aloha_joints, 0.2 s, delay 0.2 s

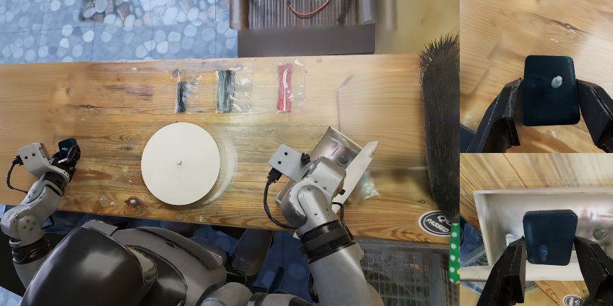R joints -116 -77 102 -19 45 58 60, 258 -190 85, 0 0 -100, 98 -22 0, 45. L joints 48 33 78 -40 -100 61 33, 99 395 64, 58 50 -64, 66 -75 1, 47. Camera 221 -146 708, 5 22 -97, 39 -90 -19
[0.836, 0.581, 1.370, -0.701, -1.737, 1.071, 0.574, 0.59, -2.020, -1.338, 1.775, -0.325, 0.788, 1.015, 1.045, 0.56]

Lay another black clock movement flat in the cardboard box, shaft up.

[0.789, 0.576, 1.317, -0.774, -1.704, 1.073, 0.544, 0.38, -1.966, -1.325, 1.765, -0.354, 0.825, 1.023, 0.965, 0.38]
